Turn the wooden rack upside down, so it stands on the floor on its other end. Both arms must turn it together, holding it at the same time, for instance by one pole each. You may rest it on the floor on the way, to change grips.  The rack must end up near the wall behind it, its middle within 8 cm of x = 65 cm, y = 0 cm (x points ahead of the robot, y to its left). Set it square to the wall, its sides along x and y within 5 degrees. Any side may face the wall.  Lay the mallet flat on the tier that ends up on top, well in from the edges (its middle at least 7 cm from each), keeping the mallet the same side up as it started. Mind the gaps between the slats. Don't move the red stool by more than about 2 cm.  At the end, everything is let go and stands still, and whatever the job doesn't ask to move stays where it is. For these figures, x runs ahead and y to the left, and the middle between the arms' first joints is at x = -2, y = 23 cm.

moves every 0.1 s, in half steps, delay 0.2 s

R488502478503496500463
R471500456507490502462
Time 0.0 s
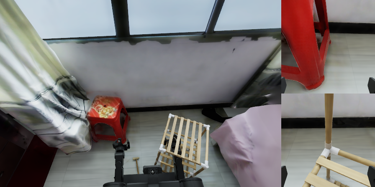C546 R565783379495537593600502505099e581794263 L454786374498539592600496503099e447794257

R462510434507486502477
R457508429510484502500
R460500444508486503500
R460498444507488505500
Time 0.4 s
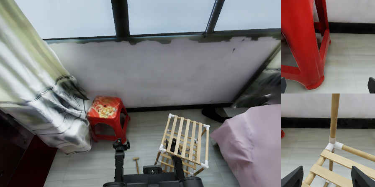C546 R562785371491533594600501510060e581793254 L454786374498539592600496503099e447794257

R457494441511486503500
R455502433508484503500
R458506430507486502500
R458500433508486500500
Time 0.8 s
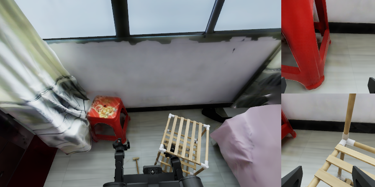C546 R555786360482526595598502518061e582790241 L454786374498539592600496503099e447794257

R458500433508484500500
R459502434508484500500
R462502434508486500500
R466502445507488502500
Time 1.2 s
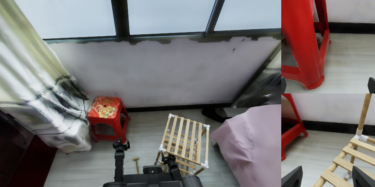C546 R548787348474520595597502526061e583785229 L454786374498539592600496503099e447794257

R470502452504488502500
R472498460506488500500
R473498462504490499500
R476498468503492500500
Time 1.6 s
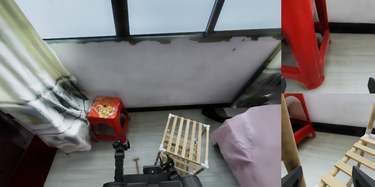C546 R543788338468515594595501532061e584780220 L454786374498539592600496503099e447794257

R484494482503494500500
R485494487503494500500
R485494484504494502500
R484498479503494500500
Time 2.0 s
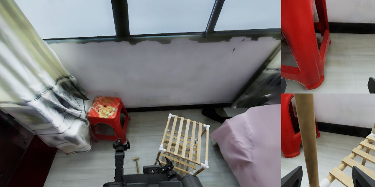C546 R540789334465513593594500535061e585778217 L454786374498539592600496503099e447794257

R485500478500494500500
R485500481501494501500
R485498481503494500500
R488500487
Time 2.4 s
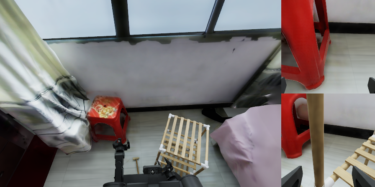C546 R539789331464511592593500537061e585777215 L454786374498539592600496503099e447794257

R492500491
R492500494
R492500494
R492498494
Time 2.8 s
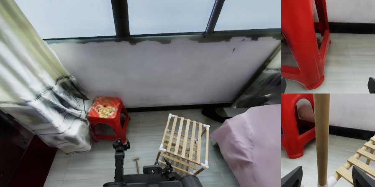C546 R538789330463511592593500537061e585776214 L454786374498539592600496503099e447794257

R493498495
R496500496
R497498497
hold
hold
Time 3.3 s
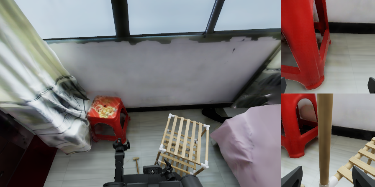C546 R537789329462511592592500539061e586776214 L454786374498539592600496503099e447794257

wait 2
R491498517
R481500536
R475498553503498503492
R474500561503500503492
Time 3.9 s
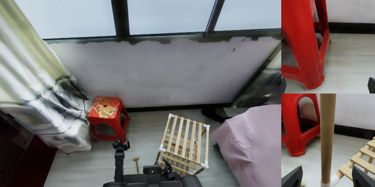C546 R536789330461512591592499540061e585776215 L454786374498539592600496503099e447794257

R476510551500502503489
R477510543498502504493
R486510529497502503491
R492506518500502503494
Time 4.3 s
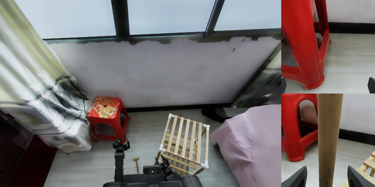C546 R532788339460510591591498541048e583782223 L454786374498539592600496503099e447794257

R494506508
R495506507
R495506507
R495506507
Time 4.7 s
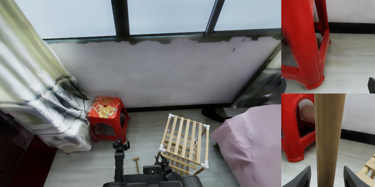C546 R532789341460511591591498541040e582784226 L454786374498539592600496503099e447794257

R495502507500502503460
R498500504500500503460
R500500503500500500476
R500500503500500500483
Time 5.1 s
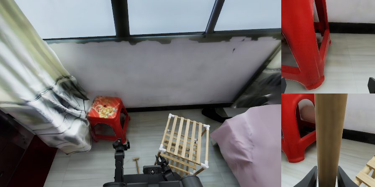C546 R531789341460511591592499540021e581784226 L454786374498539592600496503099e447794257

R500500503500500500483
R500500503500500500483
R497494511
R496488520
R491484532
R491482538503502500490
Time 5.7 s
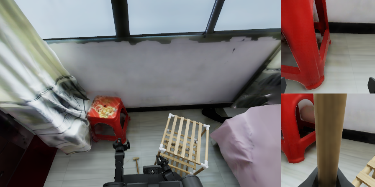C546 R531789342460511591592500540018e580785227 L454786374498539592600496503099e447794257

R486480547
R485482552
R483480561504504499490
R483480567506504500490
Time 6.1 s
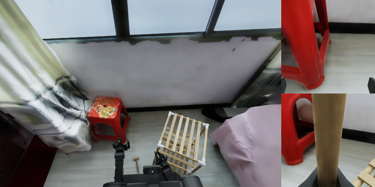C546 R529789349461513591592501540018e578788233 L454786374498539592600496503099e447794257

R477480570e492522580
R480480573e500518586
R482478549
R488478549506500497490
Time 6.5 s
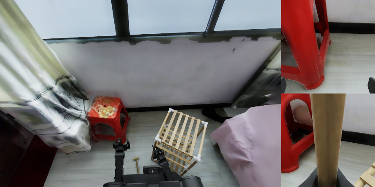C546 R524789363463513592593501537017e573793247 L454786374498539592600496503099e447794257

R483480559
R486478556506502500490e501506567
R485482554e504502567
R479482557507498499490
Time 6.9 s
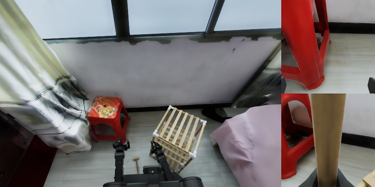C546 R521789374464514592593501536017e571795259 L454786374498539592600496503099e447794257

R485482549507500499490
R488484552
R483486553e501494564
R487482545e509494557
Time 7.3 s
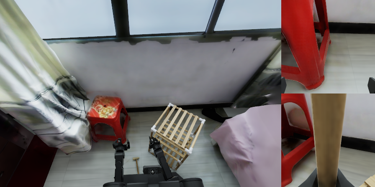C546 R518789384465513593593501536017e570795271 L454786374498539592600496503099e447794257

R485486538
R491490532
R493488536
R493488531
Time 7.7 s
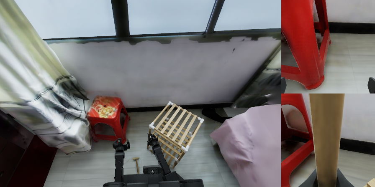C546 R515789392465512593594501535017e569794279 L454786374498539592600496503099e447794257

R495494524e513492535
R493492522e514492533
R492492518
R500494508
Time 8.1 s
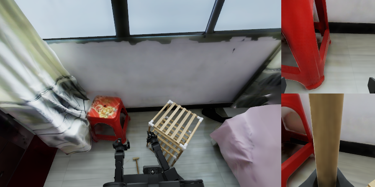C546 R514789397466511593594502534017e569793285 L454786374498539592600496503099e447794257

R501496507
R499498511
R499502514e517492525
R499504514e517492525
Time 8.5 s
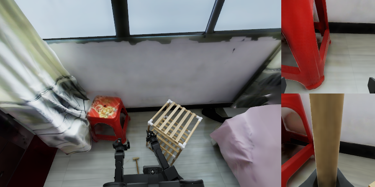C546 R513789399465511593594501535017e569793289 L454786374498539592600496503099e447794257

R503504506
R506504500
R507502499
R507504499
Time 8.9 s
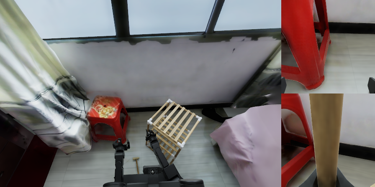C546 R512789401465510593594502535017e570792292 L454786374498539592600496503099e447794257

R507502499
R507502499
R506502500
R506502500
R506502500
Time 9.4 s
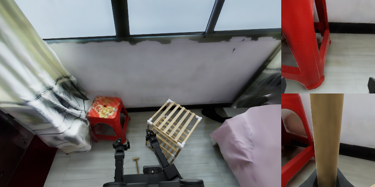C546 R512789401464510593593501536017e571792292 L454786374498539592600496503099e447794257

R506502500
R506502500
R506502500
R506502500
R504502499
R504502499
R504502499
R503502500
R503502500
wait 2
R501502501499502499534
R501502501499502499534
R496498498498500504527
R483494496500498506507
R485494498
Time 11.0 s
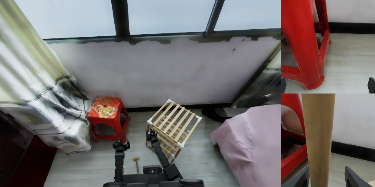C546 R514790402465511593594497535046e572791292 L454786374498539592600496503099e447794257

R489496499
R490496498
R500494470500500503513 L500500500500500500463
R515492443500500503513 L500500500500500500463
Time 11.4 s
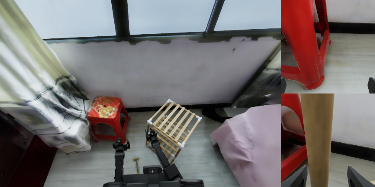C546 R514790402465511593594498535049e572792291 L454786374498539592600496503099e447794257

R520496441500500500507 L500500500500500500478
R528496442
R538488441
R539482432
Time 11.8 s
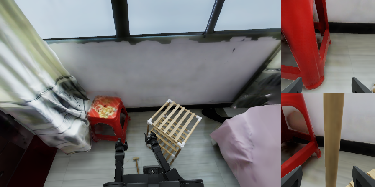C546 R514790393464512593593502536062e573793283 L454786374498539592600496503060e447794257

R536492427
R535490428
R534484431
R535486428 L503500500
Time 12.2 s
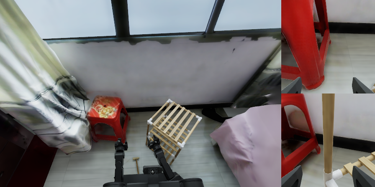C546 R520788380465511593594502535062e579794272 L454786374498539592600496503061e447794257

R535486428
R535488428 L503502500500500497500
R536484429506500492500 L510504499499500493500
R536482429508500488500 L519506497499500490500
